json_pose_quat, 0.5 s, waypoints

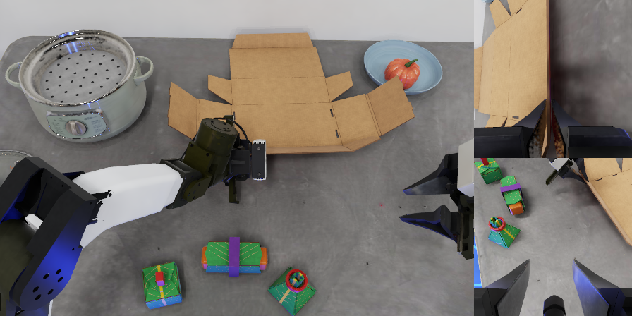R 267 -255 189, 25 65 -72, 94 -34 1, 43. L 460 -26 48, 63 -47 -61, -71 -3 -71, 2. Camera 1 9 689, 57 -1 -82, -1 -100 1
{"right": {"position": [0.267, -0.255, 0.189], "rotation": [0.210, -0.760, -0.532, -0.309], "gripper": 0.043}, "left": {"position": [0.460, -0.026, 0.048], "rotation": [0.102, -0.577, 0.689, -0.428], "gripper": 0.002}}

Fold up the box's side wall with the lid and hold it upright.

{"right": {"position": [0.271, -0.250, 0.198], "rotation": [0.213, -0.751, -0.530, -0.331], "gripper": 0.042}, "left": {"position": [0.442, -0.018, 0.060], "rotation": [0.008, -0.624, 0.698, -0.351], "gripper": 0.000}}
